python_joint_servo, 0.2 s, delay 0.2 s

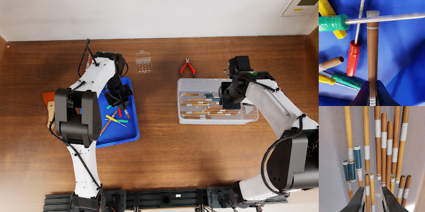R joints 2 101 71 -50 0 94, 358 -242 92, 18 0 -98, -98 4 -18, 18. L joints -10 131 104 -79 9 -35, 361 167 40, -33 -11 -94, 45 -89 -5, 7. Camera 67 30 794, 37 -2 -93, -3 -100 1
right.servo_j([0.031, 1.757, 1.246, -0.872, 0.001, 1.635])
right.gripper.move(0.018)
left.servo_j([-0.167, 2.281, 1.819, -1.385, 0.156, -0.605])
left.gripper.move(0.007)

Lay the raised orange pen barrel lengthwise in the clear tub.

right.servo_j([0.090, 1.547, 1.173, -0.810, -0.005, 1.635])
left.servo_j([-0.192, 2.124, 1.772, -1.422, 0.207, -0.584])
left.gripper.move(0.000)
